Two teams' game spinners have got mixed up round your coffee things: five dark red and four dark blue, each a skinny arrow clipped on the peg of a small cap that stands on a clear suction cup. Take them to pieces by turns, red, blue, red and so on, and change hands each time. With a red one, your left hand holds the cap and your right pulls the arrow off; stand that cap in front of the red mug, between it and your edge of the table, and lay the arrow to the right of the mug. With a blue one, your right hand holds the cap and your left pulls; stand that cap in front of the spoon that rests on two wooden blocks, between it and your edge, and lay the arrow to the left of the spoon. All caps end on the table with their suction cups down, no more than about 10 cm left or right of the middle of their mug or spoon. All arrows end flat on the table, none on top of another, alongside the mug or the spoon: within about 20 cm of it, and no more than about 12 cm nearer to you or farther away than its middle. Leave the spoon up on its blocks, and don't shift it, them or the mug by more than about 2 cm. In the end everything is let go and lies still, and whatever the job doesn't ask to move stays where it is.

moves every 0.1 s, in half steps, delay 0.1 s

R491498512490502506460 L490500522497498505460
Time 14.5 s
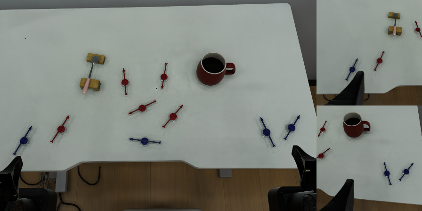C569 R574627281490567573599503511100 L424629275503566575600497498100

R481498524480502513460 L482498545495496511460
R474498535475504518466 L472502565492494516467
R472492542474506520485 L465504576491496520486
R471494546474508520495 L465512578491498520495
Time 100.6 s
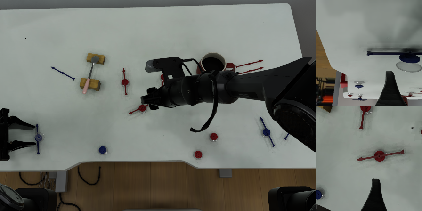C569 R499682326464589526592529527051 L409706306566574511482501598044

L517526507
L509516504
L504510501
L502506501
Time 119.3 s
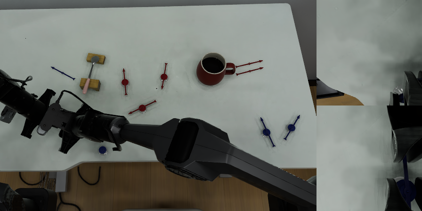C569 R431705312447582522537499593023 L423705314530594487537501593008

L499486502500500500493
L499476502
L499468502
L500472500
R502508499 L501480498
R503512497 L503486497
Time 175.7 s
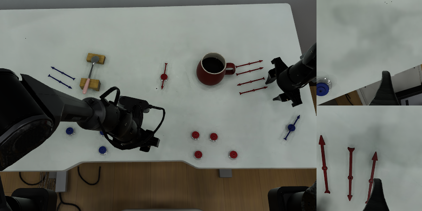C569 R588702338490599509535512407050 L486694298519598502595482473051

R522480433530474465500 L422488498476452504500
R522478433528472464500 L424488497476452504500
R523476436524472463500 L427488495479452503500
R523476438522468462500 L429488494479452501500
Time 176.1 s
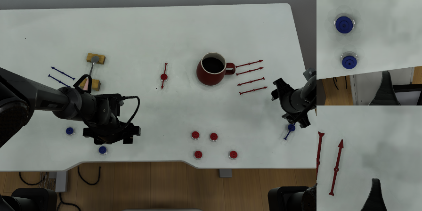C569 R591699324505597522549516415051 L473692299517598496599483501051

R522476440518466461500 L433488495480452499500
R520476447516468463500 L441490495480454499500
R516482465512476472500 L458492493484466498500
R517486474509478473500 L463492492486468498500
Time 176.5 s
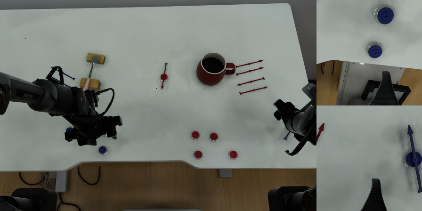C569 R594696312519593533568511428051 L462691300519598491594485529051

R517490474507478475500 L465490493486470498500
R516494471502480476500 L467490493486470498500
R511496480501486482500 L475492491490478497500
R512504493501490488500 L480494489490480497500
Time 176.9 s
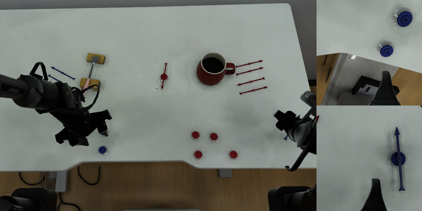C569 R595694308525590537576506435051 L457690300520597489590486542051

R513510497501494490500 L482494489492482498500
R512512501500496492500 L482494491492482498500
R512512501498496491500 L482494491493482496500
R512514503498496491500 L482494491491480496500
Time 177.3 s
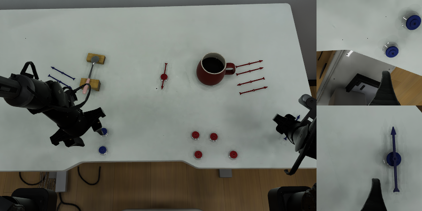C569 R596696307527589536578501438051 L454690301522597488585487551051

R513514507500496492500 L484492490491482496500
R511508511502498494500 L490494489492488498500
R510502511503498495500 L495494488494494498500
R510500511 L499496489
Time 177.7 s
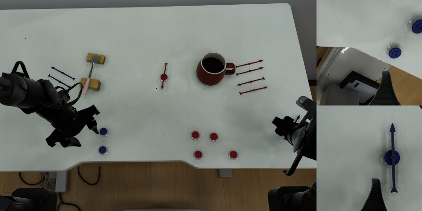C569 R597698306528589536579499439051 L452690301524596488581487557051

R508500508 L499496489
R508500508 L499496489
R508500508 L499496489
R506498508 L500496492
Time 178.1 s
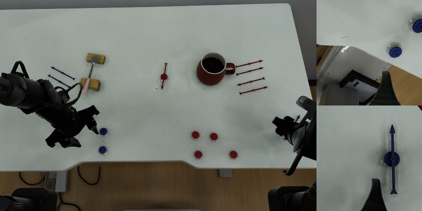C569 R597698307529589536580499440051 L452689300524596487581487558051

R505498505 L499498496
hold
hold
hold
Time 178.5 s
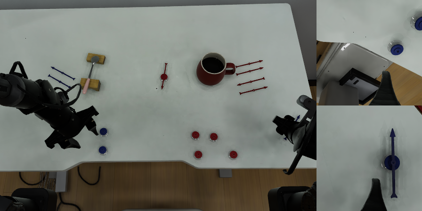C569 R598698308529588537580499440051 L452689299525596486580488558051

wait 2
R506520508500500500490
R512538516500500500490
R515550523500500500495
R514552526
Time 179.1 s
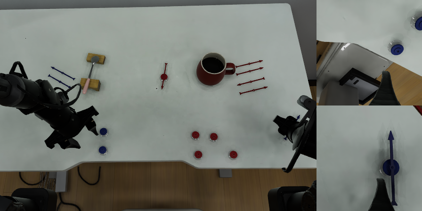C569 R600703309531588536579498438042 L452689299525596486580488558051

R510544523
R508536519
R503526511
R500520508
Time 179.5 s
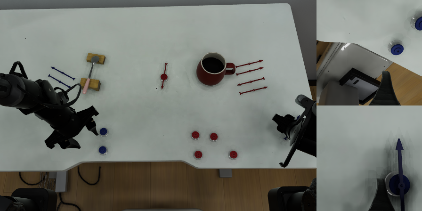C569 R602709312531588536578498438042 L452689299525596486580488558051

R498512506
R497506503
R496502501
R496502501
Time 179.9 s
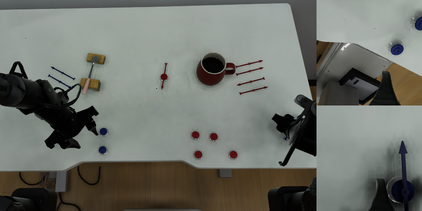C569 R603711313531588536579498438042 L452689299525596486580488558051

R496502501
R494502500
R496502501499498502469
R496500501500498500469
R498500499500498500483
